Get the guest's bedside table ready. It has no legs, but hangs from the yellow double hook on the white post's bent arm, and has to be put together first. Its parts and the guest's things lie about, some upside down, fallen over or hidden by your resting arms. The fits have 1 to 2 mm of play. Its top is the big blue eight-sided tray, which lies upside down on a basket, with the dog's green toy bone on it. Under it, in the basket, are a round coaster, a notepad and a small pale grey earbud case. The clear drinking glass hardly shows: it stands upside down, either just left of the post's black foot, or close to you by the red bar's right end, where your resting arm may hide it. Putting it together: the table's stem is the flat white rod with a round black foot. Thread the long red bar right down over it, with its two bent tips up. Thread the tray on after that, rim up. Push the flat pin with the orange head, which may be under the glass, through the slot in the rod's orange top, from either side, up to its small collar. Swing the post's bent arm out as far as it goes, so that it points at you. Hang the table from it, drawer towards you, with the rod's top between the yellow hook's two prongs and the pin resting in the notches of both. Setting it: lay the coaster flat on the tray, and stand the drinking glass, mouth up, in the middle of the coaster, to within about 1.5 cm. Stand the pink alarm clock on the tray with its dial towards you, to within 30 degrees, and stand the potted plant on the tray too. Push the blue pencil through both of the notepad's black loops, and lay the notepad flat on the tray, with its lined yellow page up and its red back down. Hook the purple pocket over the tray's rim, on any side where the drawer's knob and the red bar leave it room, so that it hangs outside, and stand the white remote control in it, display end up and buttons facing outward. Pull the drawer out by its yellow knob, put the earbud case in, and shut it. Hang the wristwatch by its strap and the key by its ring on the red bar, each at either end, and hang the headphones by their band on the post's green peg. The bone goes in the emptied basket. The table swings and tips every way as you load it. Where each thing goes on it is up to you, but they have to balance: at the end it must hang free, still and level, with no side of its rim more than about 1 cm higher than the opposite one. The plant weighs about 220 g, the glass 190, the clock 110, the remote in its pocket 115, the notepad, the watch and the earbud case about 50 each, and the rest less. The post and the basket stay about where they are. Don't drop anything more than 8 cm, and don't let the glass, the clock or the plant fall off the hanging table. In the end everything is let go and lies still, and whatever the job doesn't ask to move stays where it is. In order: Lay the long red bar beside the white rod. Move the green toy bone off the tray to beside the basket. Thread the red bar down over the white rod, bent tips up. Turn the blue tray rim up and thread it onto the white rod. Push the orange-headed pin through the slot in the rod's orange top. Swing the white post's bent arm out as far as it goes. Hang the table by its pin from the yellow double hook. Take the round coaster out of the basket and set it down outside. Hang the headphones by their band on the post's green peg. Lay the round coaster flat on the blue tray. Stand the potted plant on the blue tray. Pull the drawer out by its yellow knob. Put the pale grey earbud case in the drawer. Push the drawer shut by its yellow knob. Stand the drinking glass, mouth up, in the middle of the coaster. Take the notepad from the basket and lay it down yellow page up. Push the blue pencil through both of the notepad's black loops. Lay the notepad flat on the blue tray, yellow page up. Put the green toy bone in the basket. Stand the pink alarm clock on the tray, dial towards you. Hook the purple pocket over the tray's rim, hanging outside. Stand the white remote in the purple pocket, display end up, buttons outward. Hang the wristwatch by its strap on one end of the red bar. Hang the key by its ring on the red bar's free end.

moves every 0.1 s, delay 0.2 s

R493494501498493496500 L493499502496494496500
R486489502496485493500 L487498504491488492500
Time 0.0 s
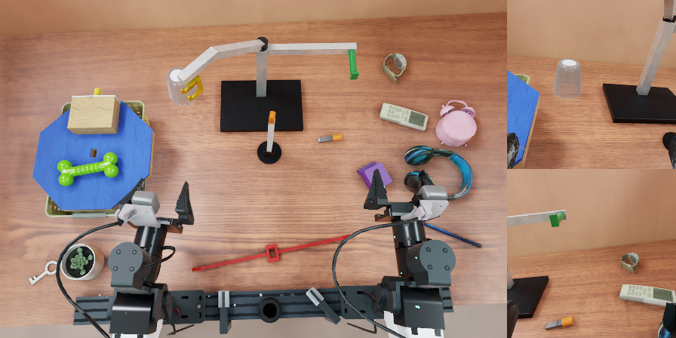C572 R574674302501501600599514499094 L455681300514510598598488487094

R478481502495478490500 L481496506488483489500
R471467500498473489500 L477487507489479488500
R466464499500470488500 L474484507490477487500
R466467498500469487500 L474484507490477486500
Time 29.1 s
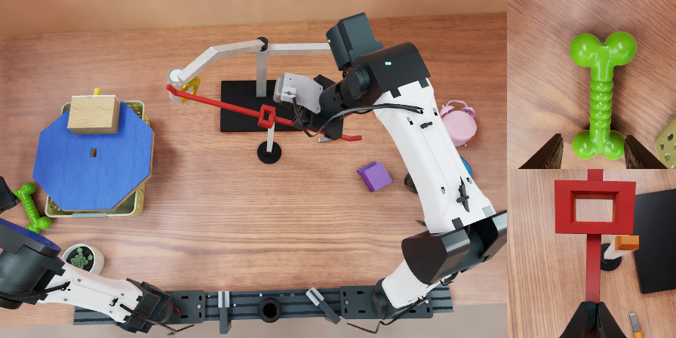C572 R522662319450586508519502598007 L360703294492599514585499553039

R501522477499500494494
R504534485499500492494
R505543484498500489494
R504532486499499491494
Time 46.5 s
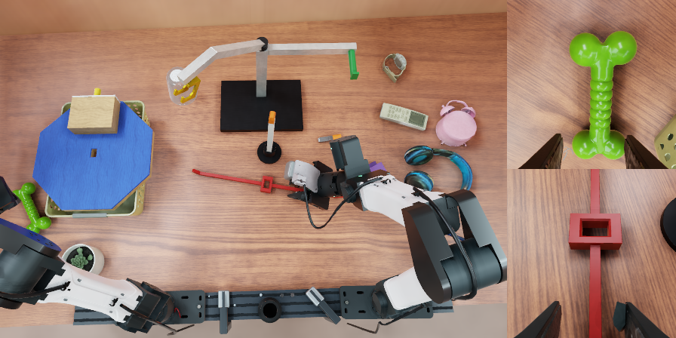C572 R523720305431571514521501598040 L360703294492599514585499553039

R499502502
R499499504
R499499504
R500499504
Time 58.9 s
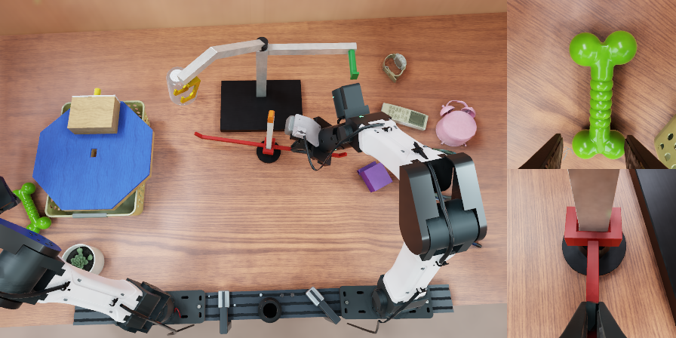C572 R525712329433574511519503598007 L360703293492599514585499553039

R501502500
hold
hold
hold
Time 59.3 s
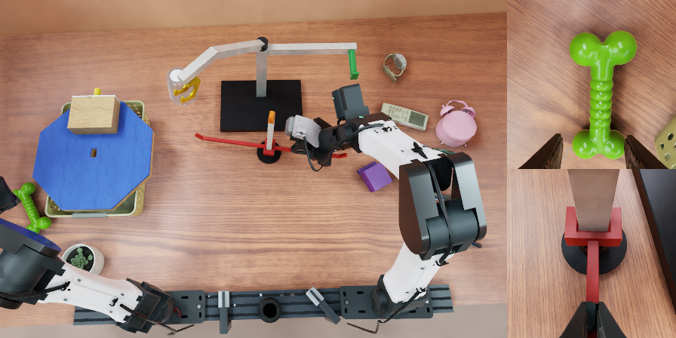C572 R526713328434574511519503598007 L360703293492599514585499553039

R502500495
R503500490
R503500490
R505500488
R505499488
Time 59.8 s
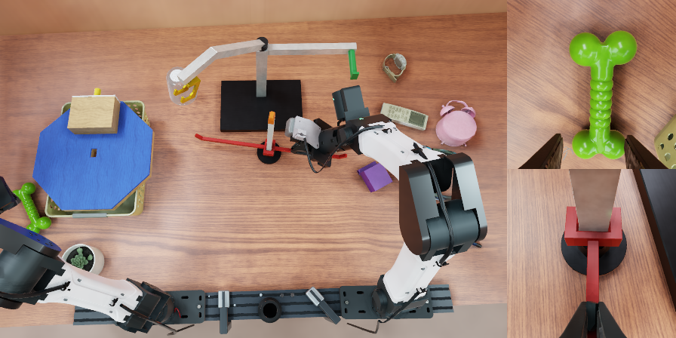C572 R526713327433574511519502598007 L360703293492599514585499553039

R506499487
R506499488
R506499489
R507499489
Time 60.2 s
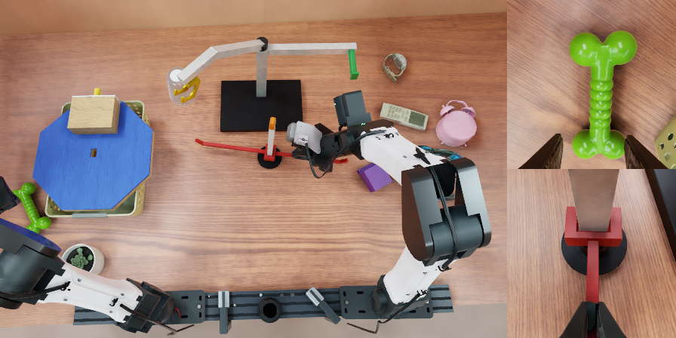C572 R526713325433573510518503598007 L360703293492599514585499553039

R506499491
R506499495
R505499497
R505499498
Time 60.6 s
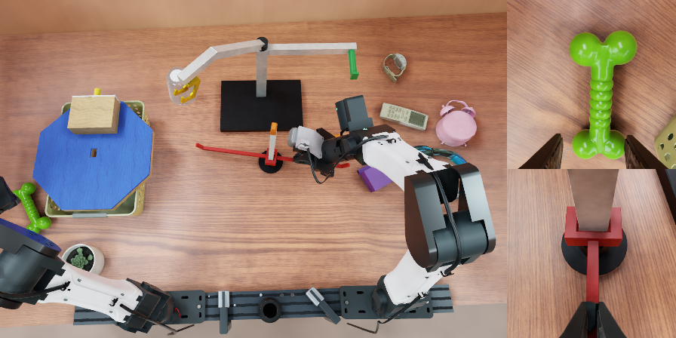C572 R527713322433573510518503598007 L360703293492599514585499553039

R505499498
R505499498
R504499499
R503499500
R503499501
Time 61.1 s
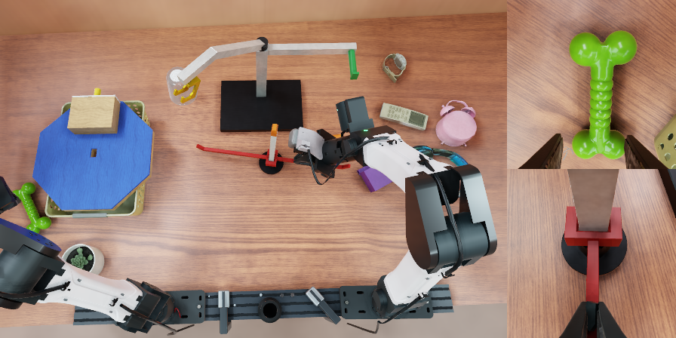C572 R527713321433573510518503598007 L360703293492599514585499553039

R502498501
R501498502
R501498502
R501499502
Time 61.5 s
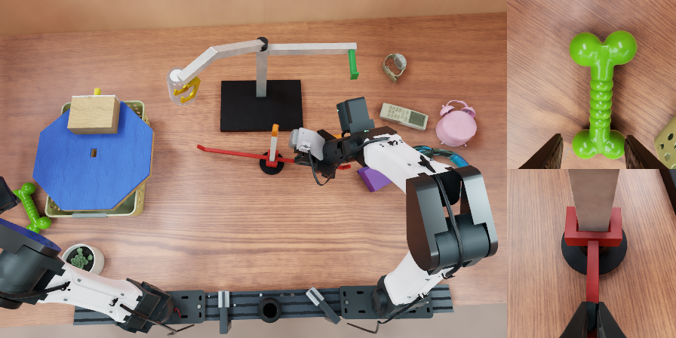C572 R527713321433574510518503598007 L360703293492599514585499553039

R501499502
R500498502
hold
R500499502
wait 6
R500499501500500500533
R500499501500500500533
R498498501501500501522
R495496500
R495496500
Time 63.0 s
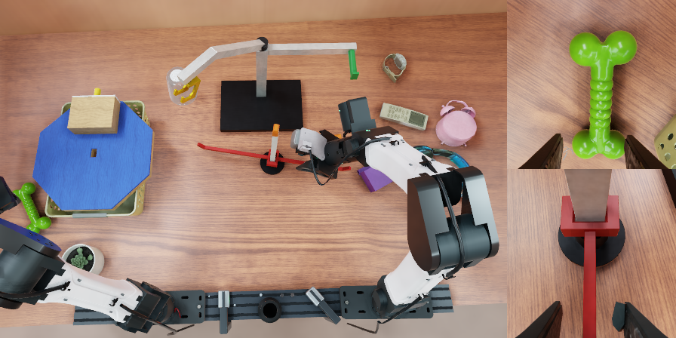C572 R529714321436576511520503598039 L360703293492599514585499553039

R495496500
R495496500
R495497500
R502489498 L505485498505502502500
R509481497 L509470496511503505500
R516469496 L515451494517505507500
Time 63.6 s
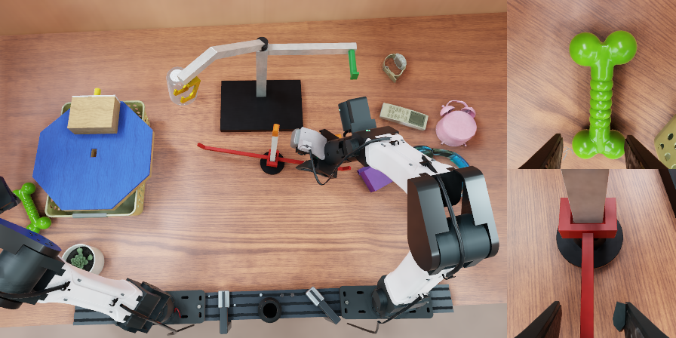C572 R529713321435575511520502598040 L361703293492599514585499553039

R522461501 L516436497523507510500
R521458505505498501500 L519432500525509511500
R519460505505497500500 L522436500525510510500
R505472495509495500500 L521445502523510508520
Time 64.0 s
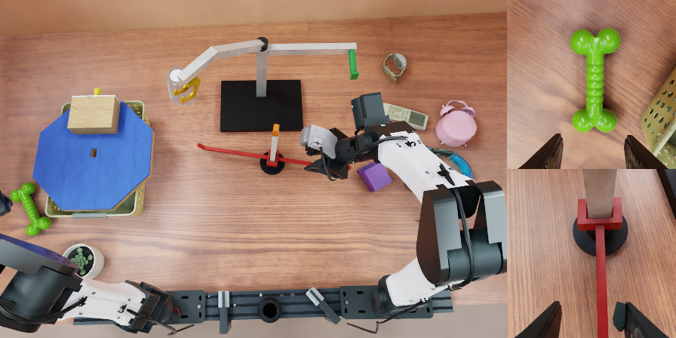C572 R535703319435575510522506597040 L365686289484594531586498551039

R493482485512493499500 L520451502521510507520
R486490476511492499500 L519459503519510505510
R481497467510491498500 L520460502518509504500
R480501463511491498500 L521459501518509505500
